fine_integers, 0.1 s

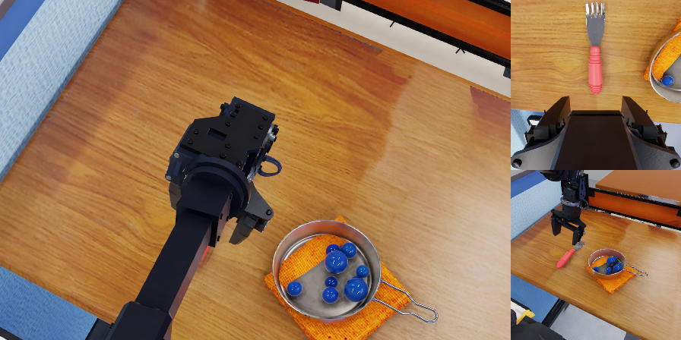R 273 84 102, -15 16 -98, -2 -99 -16, 56. Camera 58 -77 779, 37 20 -91, 47 -88 0
27281,8396,10224,-29728,171,2317,5556

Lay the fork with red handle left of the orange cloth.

27292,8570,10652,-29790,116,2215,5600
